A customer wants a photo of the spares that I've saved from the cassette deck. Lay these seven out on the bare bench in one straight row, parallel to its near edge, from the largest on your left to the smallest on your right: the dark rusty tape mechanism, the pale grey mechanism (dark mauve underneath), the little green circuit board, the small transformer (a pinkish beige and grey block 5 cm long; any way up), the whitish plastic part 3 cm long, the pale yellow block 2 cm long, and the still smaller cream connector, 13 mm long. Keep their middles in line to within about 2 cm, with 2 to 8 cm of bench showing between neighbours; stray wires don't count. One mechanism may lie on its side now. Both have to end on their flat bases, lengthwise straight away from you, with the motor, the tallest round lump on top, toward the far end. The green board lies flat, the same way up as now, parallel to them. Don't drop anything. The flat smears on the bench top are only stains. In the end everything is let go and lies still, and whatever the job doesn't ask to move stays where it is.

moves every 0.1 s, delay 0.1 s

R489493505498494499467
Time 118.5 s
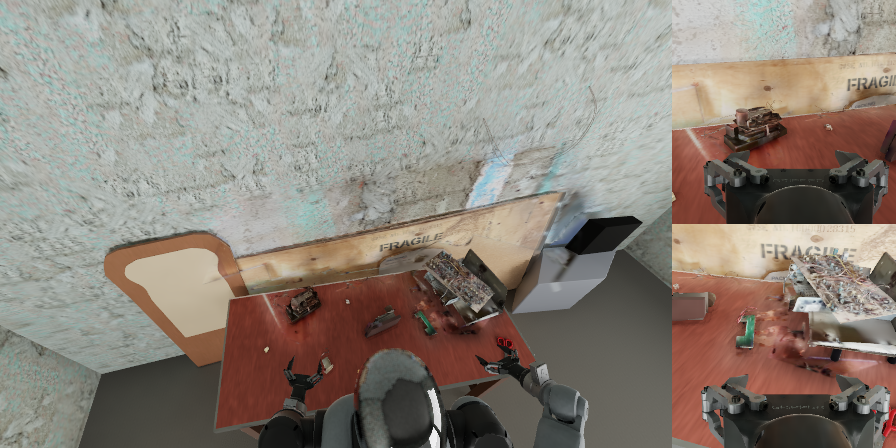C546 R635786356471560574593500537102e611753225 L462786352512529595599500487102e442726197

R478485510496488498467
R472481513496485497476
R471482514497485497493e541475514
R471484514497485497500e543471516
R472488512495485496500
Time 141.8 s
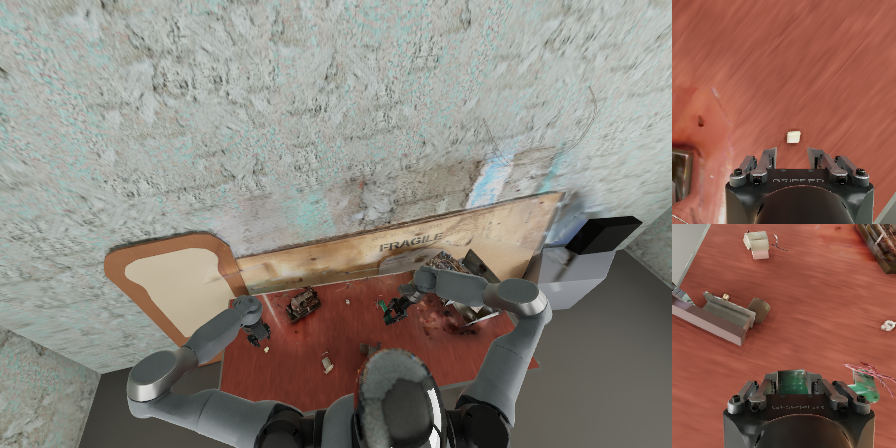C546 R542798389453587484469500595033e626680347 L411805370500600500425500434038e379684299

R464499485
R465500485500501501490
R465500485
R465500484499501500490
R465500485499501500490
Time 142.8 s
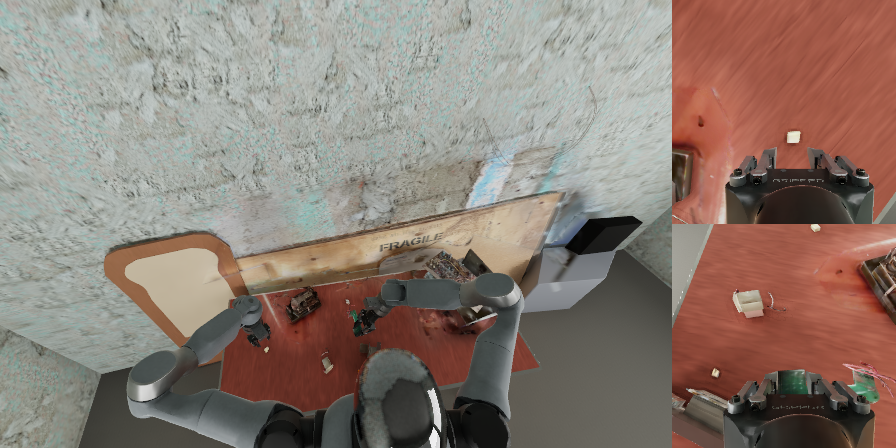C546 R507797376452587488475500597033e612683355 L411805370500600500425500434038e379684299

R466501485499501500490
R465500485
R465500485500501500490
R466500486
R466500485499501501490
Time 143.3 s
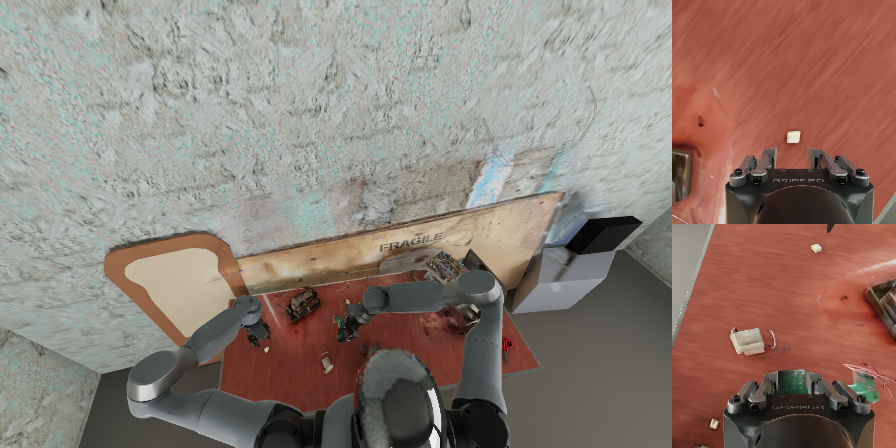C546 R490797370452587489477500597033e602686360 L411805370500600500425500434038e379684299

R466500486500502501490
R466501487e468497508
R465501485499501500490e464493507
R467501489500502499490
R468503490
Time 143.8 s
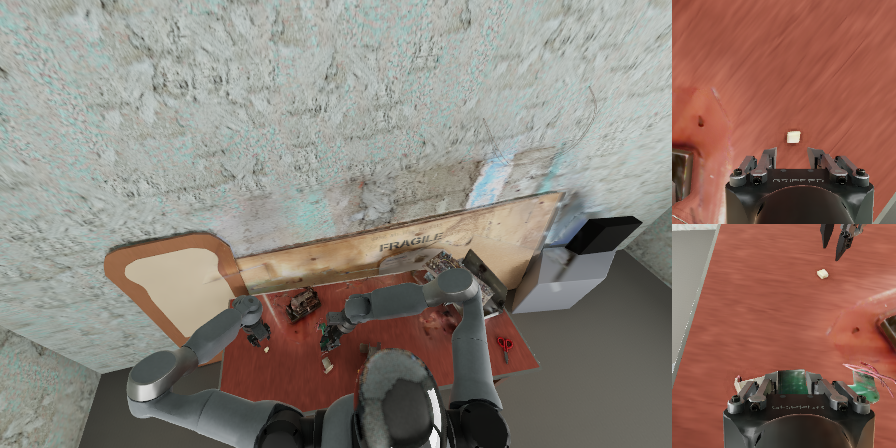C546 R472797363451586489481501598033e587688364 L411805370500600500425500434038e379684299

R466505488500501500490
R474516490500502500490e471507503
R482524493e475508501
R493520497
R498517500500501500490
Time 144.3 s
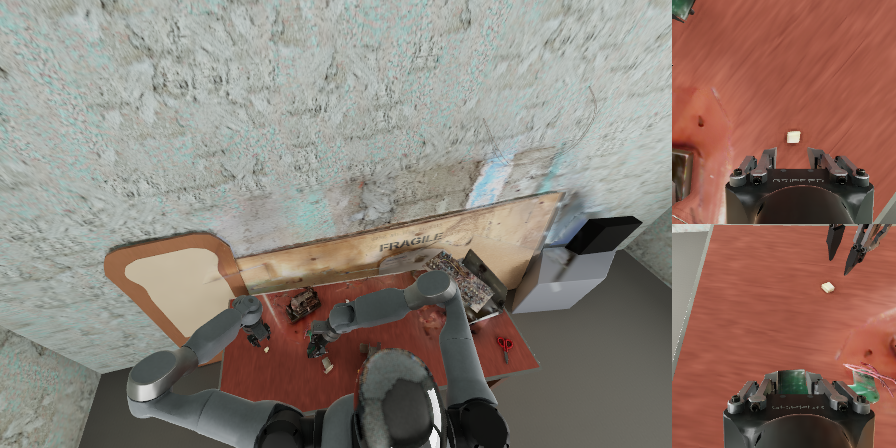C546 R460803358451587491483501599033e574692366 L411805370500600500425500434038e379684299

R499518502
R501519500
R500515500500501500490e493503500
R499510501e493500500
R500509501
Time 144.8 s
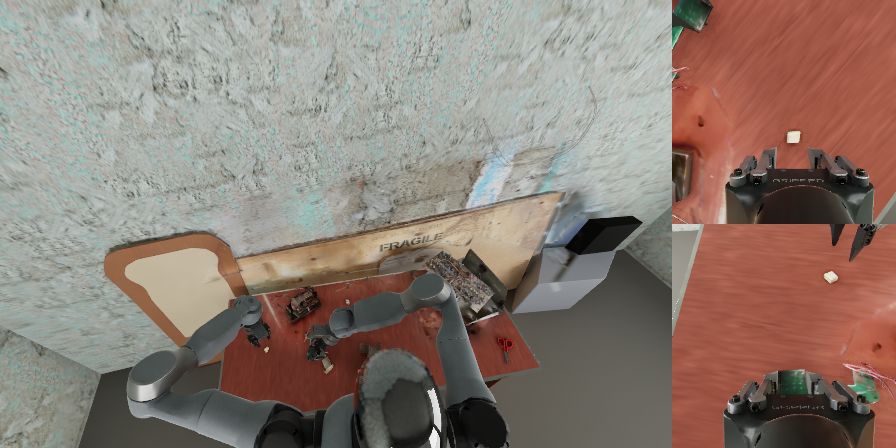C546 R459811358451586491484501599033e572696366 L411805370500600500425500434038e379684299

R499507502
R500508500
R500507500
R500507501
R500507501
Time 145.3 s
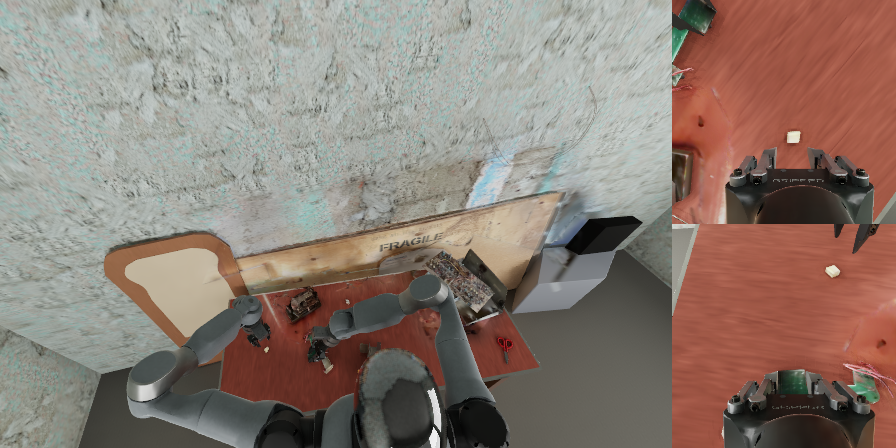C546 R459814358451587492484501599033e571697366 L411805370500600500425500434038e379684299

R499506500
R499503500500501500515
R499502500500501500515
R500501500500500500513
R500501500500500500505
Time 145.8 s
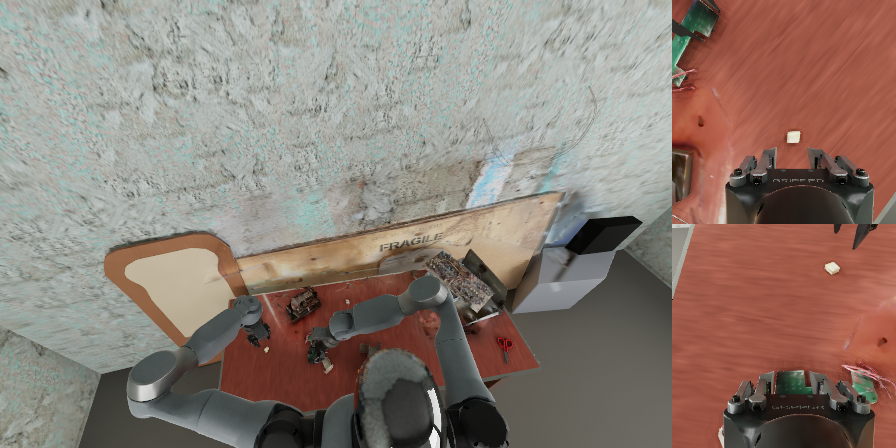C546 R459815358451587492485500599044e571699366 L411805370500600500425500434038e379684299

hold
hold
L500512497
L500525495500502500500
L499530492
L499527495
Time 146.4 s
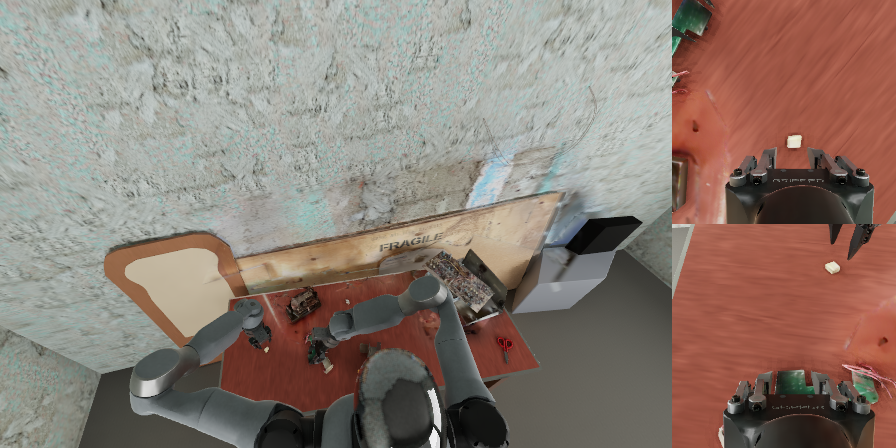C546 R459816358451587492485500599047e571699366 L412811370500600501424501436038e380684301

L499519498
L498513499
L498507500500501500461
L498503499500501500461
L500501499500500500474
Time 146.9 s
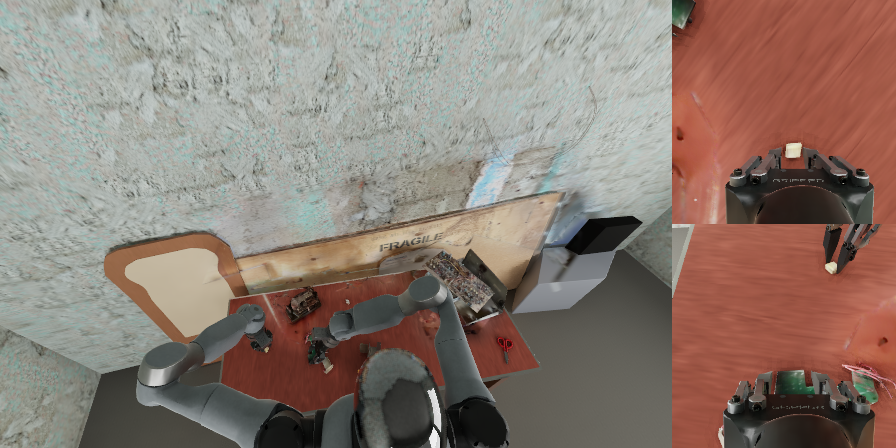C546 R459816358451587492485500599047e571699366 L411818369500600500423500436022e381685305

L500501498500500500483
L500501498499500500483
L500501498499499500483
L500493499
L500486499
